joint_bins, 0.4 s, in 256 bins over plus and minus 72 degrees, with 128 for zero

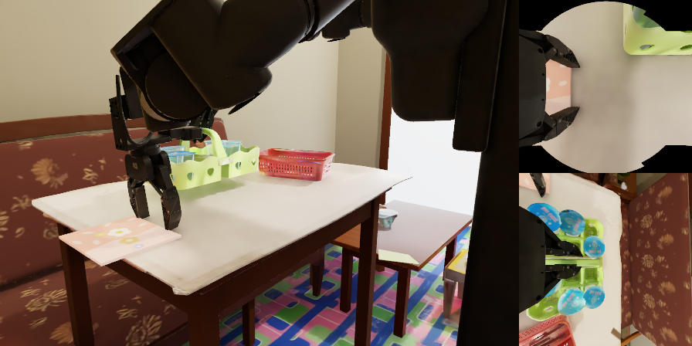R joints -93 -5 104 -79 -151 4 -70, 538 96 139, 47 -1 -88, -3 -100 0, 17. L joints -15 60 -30 -108 -26 28 -81, 380 348 -6, 0 -9 -100, -100 3 0, 95. Camera -240 762 272, 63 -74 -23, -77 -64 -1

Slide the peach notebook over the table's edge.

128 128 128 125 128 125 126 0 128 129 129 125 128 130 126 219
